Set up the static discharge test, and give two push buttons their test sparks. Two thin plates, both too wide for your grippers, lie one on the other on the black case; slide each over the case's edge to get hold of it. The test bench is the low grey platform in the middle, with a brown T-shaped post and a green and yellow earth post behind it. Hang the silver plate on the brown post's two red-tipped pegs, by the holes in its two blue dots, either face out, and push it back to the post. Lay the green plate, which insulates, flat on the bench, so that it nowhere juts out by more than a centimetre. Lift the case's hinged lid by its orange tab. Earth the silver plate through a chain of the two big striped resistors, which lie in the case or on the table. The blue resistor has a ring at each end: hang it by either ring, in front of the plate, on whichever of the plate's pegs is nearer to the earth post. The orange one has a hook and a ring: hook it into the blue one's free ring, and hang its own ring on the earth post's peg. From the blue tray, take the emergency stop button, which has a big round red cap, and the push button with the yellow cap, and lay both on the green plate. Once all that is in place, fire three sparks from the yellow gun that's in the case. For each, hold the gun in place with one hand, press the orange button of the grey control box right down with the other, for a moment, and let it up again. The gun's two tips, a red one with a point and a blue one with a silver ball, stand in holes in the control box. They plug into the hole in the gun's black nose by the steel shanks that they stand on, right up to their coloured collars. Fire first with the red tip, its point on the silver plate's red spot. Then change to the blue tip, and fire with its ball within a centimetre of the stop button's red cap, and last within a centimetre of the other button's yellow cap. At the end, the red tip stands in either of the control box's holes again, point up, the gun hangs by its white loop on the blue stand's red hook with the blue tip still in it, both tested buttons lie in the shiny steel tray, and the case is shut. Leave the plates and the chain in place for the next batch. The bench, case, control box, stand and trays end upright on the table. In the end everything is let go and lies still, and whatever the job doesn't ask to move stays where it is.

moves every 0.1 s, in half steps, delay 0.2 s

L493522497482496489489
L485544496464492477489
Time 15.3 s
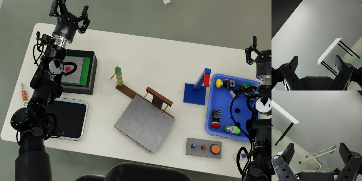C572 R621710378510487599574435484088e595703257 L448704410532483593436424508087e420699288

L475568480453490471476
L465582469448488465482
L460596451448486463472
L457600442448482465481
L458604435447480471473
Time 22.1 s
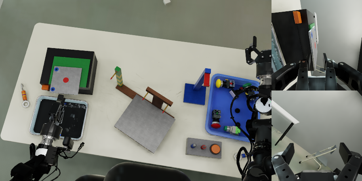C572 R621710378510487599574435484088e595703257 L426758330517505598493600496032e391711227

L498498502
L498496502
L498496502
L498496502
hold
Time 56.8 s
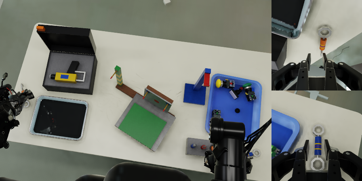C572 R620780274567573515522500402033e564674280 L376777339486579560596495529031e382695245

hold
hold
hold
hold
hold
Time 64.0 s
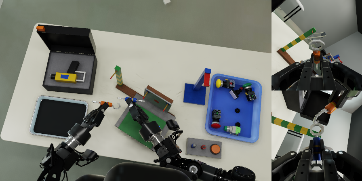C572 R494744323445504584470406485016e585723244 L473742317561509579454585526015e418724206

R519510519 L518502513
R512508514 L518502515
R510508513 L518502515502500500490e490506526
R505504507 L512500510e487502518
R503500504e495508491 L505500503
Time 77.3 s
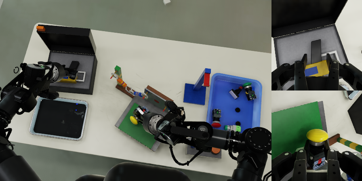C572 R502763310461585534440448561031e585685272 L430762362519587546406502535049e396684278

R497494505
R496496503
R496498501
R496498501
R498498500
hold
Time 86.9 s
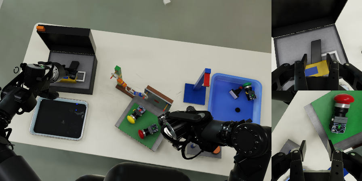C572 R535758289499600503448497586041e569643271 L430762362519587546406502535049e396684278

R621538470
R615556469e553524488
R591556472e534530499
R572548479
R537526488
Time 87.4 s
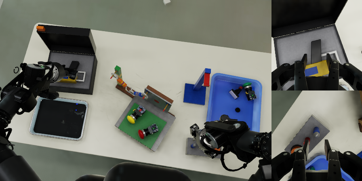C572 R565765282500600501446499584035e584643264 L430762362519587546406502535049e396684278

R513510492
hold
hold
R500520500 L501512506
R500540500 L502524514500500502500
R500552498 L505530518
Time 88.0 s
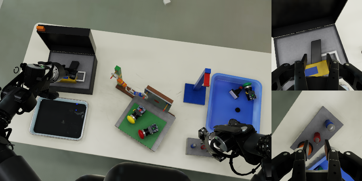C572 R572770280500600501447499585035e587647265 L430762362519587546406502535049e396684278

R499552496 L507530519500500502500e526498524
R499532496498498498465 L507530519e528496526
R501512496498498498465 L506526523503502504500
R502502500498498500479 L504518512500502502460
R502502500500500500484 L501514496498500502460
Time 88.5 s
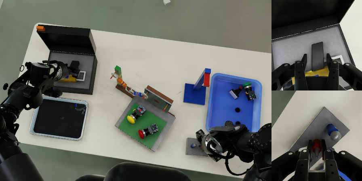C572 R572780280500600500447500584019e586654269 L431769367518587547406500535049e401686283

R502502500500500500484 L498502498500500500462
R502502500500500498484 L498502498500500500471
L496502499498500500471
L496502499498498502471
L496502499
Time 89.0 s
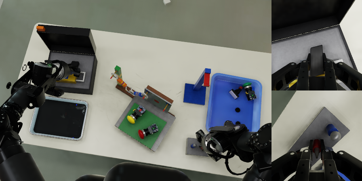C572 R571780280500600500446500584017e586654269 L432770367518587547407500536030e403687284

hold
hold
hold
L505472493500508500490
L510440486502516502490
L530444469511544506490
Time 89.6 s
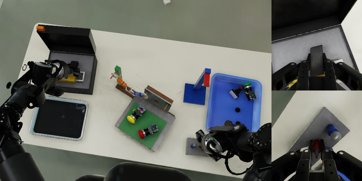C572 R572780280500600500446500584017e586654269 L432770367517587546407499536030e402686283

L547468447516570512490
L558488425514580514490e473452482
L561484424516578512490e480454485
R502488500 L567480421520580511490
R502476500 L572480416522580509490
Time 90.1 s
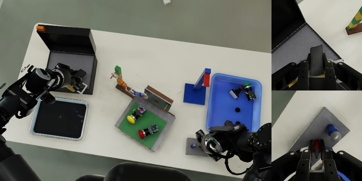C572 R572780280500600500446500584017e586654269 L442763353532586540438487577030e396677279

R502462500 L575484408521580507490
R500456500 L579484407521580507490
R493440505501498506490 L581486405521580507490
R483426509501498510490 L585484404523580505490
R455408523505496521490 L583486403525580502490
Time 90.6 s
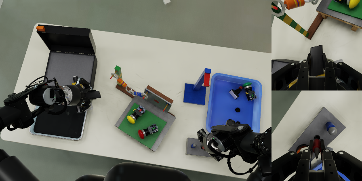C572 R571772280500600499446500584017e587648265 L460761330549584526506467594030e393671277

R428398531507492533490 L585488402524580500490
R409402538506494544490 L583490405526580498490
R400412537505496550490 L581490407528580496490
R394424536506498554490 L576490410525580494490
R390432535504498554490e510512501 L572490414525580494490
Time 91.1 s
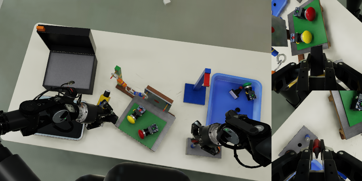C572 R554750285472596501444483581017e591637254 L479760306557582506565450557030e396670280

R390436533504492554490e501520520 L567492421525580492490
R392440534505484550490 L565494424523580489490
R413472525505486534490 L552496442519564489490
R431502514505490518490 L538496456513550492490
R464510501501494508490 L521496479505526495490
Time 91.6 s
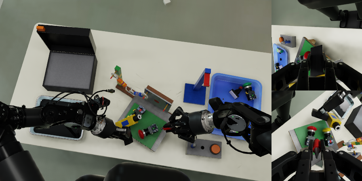C572 R526732294432573501453455576017e593641256 L495759286558580483579440490030e405672288

R488504498 L511494494502508498490
L504494501
L504494501
L506494501
L506496501
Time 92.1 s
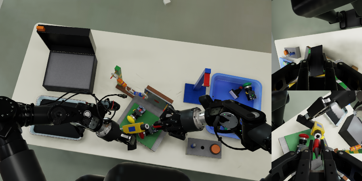C572 R519733295427569500453451574017e591644260 L498759282556579477575439475030e410673290

L504496499
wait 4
R492504503
R485508508498498498490
R485512506
R488512502
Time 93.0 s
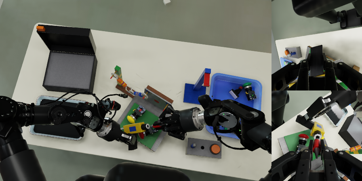C572 R518733295427569499453451573017e591644261 L498759282557579477575439475030e410672290

R492512499
R492512499
R494506499
hold
hold
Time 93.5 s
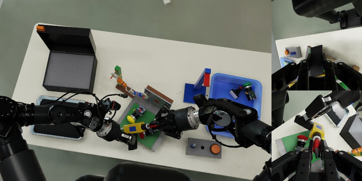C572 R516736295428569498452452573017e588646264 L498759282557579477575439475030e410672290

hold
R494506501
R490510499
R486512500
R486512500
R492508501
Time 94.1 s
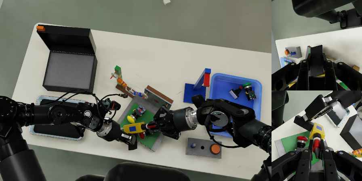C572 R514737295428569498452452574017e588646265 L498759282557579477575439475030e410672290

R496504501
L504498499
L504496499
L504496499
L504496499
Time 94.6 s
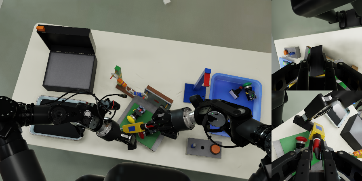C572 R513738296428569499452452574017e587647265 L498759282556579477576439475030e410672290

L504496499
L504498499
L504498499
L504498499
L504498499
L504498499
L504498499
R502498498500500500518 L504496499
R506494497500500500518 L504496499
R526474498500500500515
R547458501 L494506501
R577460513496510501500 L496506501
R598468518490518499500 L496504501
R615510509481534497490 L506494497480480503490
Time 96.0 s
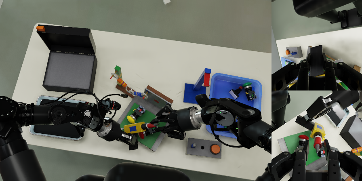C572 R519733295428569498453453574033e590645261 L499758282557579477575438475030e410672290

R617542495475542496490 L515486494460460506490
R613570473469546493487 L531478493449450508490
R606578466469546493492 L543470488443446509490
R601582457469546493490 L553470486441448509490
R600586455469546493494 L558470483437448511490
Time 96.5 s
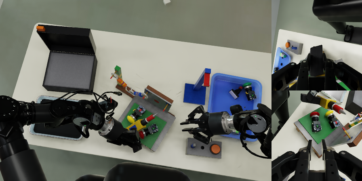C572 R546740294431572506478471593020e600646252 L503755280562573471579441518030e411673291

R598584455473546492484 L559482487435450512490
R600584455474548490487 L555492488435454512490e541516516
R599578457478546489500 L544502510453468511490e543508516
R597574461482542489500 L532504528473482508490
R565568474489526494500e506538511 L520502523488492504490
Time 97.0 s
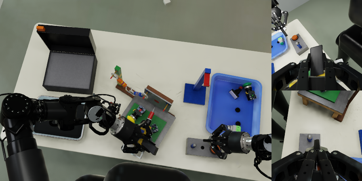C572 R571761284441579514516494598000e607654248 L517749277570560462561477576030e418677294

R534564483493512497500 L507502507
R509538491 Le509488503
R503514491 Le507488503
hold
hold
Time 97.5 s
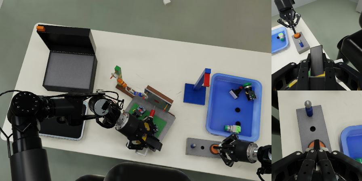C572 R582774279447583518532500595000e608662250 L520750280570559461557485581030e423677296

hold
hold
L503500510
L509498519
L512498525500498498490
L514496524
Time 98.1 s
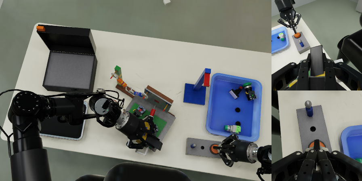C572 R582774279447583518532500595000e608662250 L520750281570559461557485580030e424677296

L508498513e517486506
L505498505e513484504
L503498506
L503496506
L503496506
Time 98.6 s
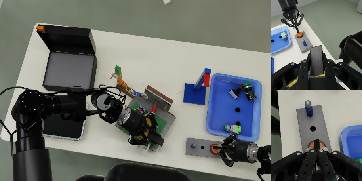C572 R582774279447583518532500595000e608662250 L522750284571559460557486581030e427676297

L503498506
L503498506
L503498504
L501498504
L501498506
L501498506
L501498504
L501500504
L501500504
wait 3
R500512500
R500524502
R498522500
R498514498 Le510482502
R498508498 Le513480504
R498508498
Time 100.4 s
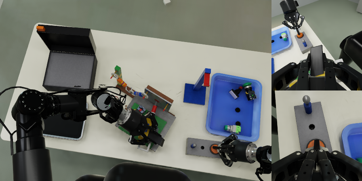C572 R582777280447583518532500595000e608665251 L522750284571558461557485581030e427675297

R498508498
R498508498
R498508498
R499508496 Le508486501
R499506496 Le508486501
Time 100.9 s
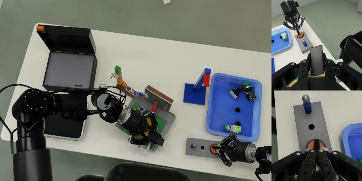C572 R582778280447582519532499595000e608666252 L522750285571559461557485581030e429673297

R499506496
R501506496
R501506496
R499506496
R499506496
R501506496
R501506496
R499506496
R499506496
R501506496
R493482497498496500514
R484456498500492502506
R447426512509470509506
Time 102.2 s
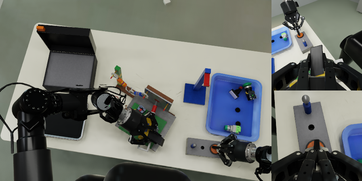C572 R582778280447583518532500595001e608665252 L522750285571559461557485581030e430672297

R417412527517452516500
R405402540525448517511 L483500478510506499490e498470498
R409398542528452514510 L465498455519512495490e483458494
R405398540532456513523 L440502460541534492490
R400402537534458511519 L426510481559550489490
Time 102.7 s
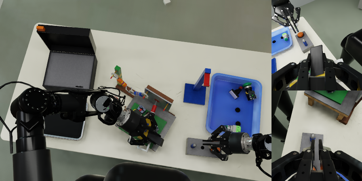C572 R566759284435575509501490599013e605655251 L520750283571560463558479578030e429669297

R392412532533460507511 L431520500565556486490
R385418529533460503500 L437528495561558489490
R380428524531458502500 L445532494559558491490
R378434520530458498500e461474526 L450532493559560491490
R399470511522470497500e466490529 L464522491547548493490
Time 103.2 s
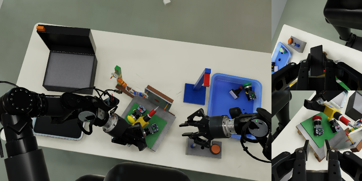C572 R540737293427568504469462587033e600646253 L505754282562572469578441520030e422662295

R419502502512482498500 L472514488534536497490
R457514496504492499500 L482508487516518500490
R485506494 L490506487e491504497
L492506489
L492506487
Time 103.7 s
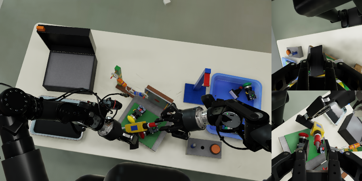C572 R521732295427569501454451574033e593644259 L500758282557579477574438473030e420661294

L490506487
L490504489
L493502491
L495502495
L497502496
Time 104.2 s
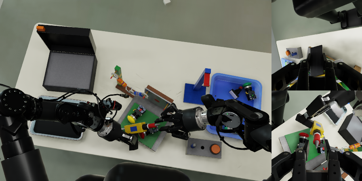C572 R521732295427569500454451574033e593644259 L499758281557579476574438474030e419661294

hold
hold
R486512500
R474524500
R467530495500498498500
R467530495
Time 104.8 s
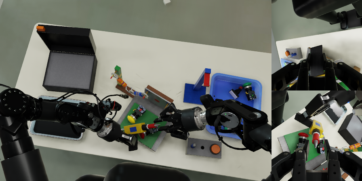C572 R519733295428569501454451574033e592644260 L499758281557579476575438474030e419661294

R479516497500498500466
R491506497498498500467
R498500500500500500480
R498500500500500500484
R500500500500500500484
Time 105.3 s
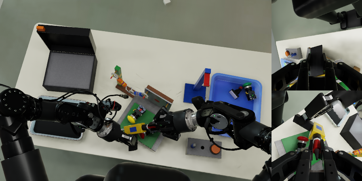C572 R515738295428570500453451573016e589647264 L499759281557579476575439474030e419661294

R500498502500500500484
hold
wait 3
R508492501
R518482501
R529472502
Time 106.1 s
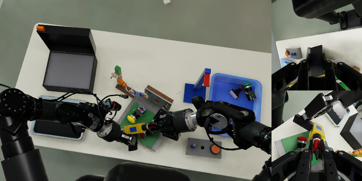C572 R515738295428570500453451573016e589646263 L499758281557579476575438474030e419661294

R533468501
R554482496497504490490
R572498491493508481490
R594530482488518463490
R609556474485524452490
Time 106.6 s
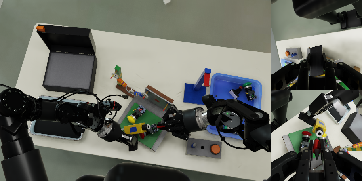C572 R524733294431573499452455575016e592642258 L499758281557579476575438474030e419661294

R614564465482526448490
R614562465484526448490
R610570463488524449490e464482515
R604580462493522453490e458496533
R589592460495516456490
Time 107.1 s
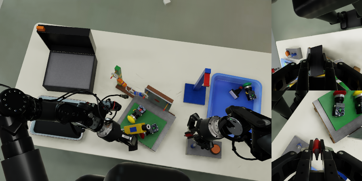C572 R553747288468595500458486590016e590637255 L499758281557579476575438474030e419661294

R577600458496512460490
R546590467496504474490
R520578475496502488490
R506544489
R503516491
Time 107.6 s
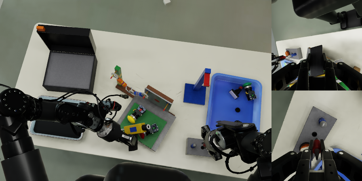C572 R571769281499600501467499594016e583643265 L499758281557579476575438474030e419661294

hold
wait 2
R500510498
R498518498
R498520498
R500520498
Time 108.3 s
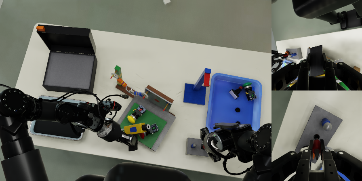C572 R572774280500600500467500595016e583648268 L499758281557579476575438474030e419661294

R502524498
R500528498
R500518498
R500508500
R502502500
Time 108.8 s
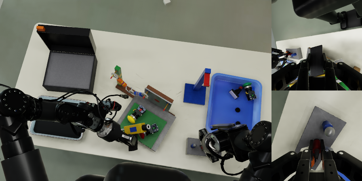C572 R572779280500600500467500595016e582652270 L499758281557579476575438474030e419661294

hold
R500490500500498498518
R500480500500498498518
R500452500500500500515
R502430500
R471440508500496500500
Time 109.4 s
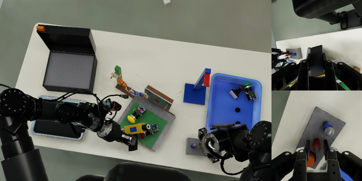C572 R571776280501600500467501594031e581650270 L499758281557579476575438474030e419661294

R437462513502490500500
R443502511502488500500
R466534503500492500500
R486550498
R495550495
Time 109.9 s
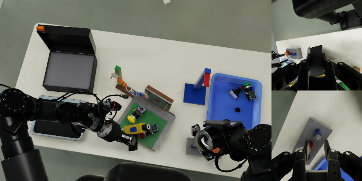C572 R562769282501600500462500593033e577644269 L499758281557579476575438474030e419661294

R499546496
R499544496
R500526498500500500467e509526507
R501510496500500500467e510512501
R502500498500500500479
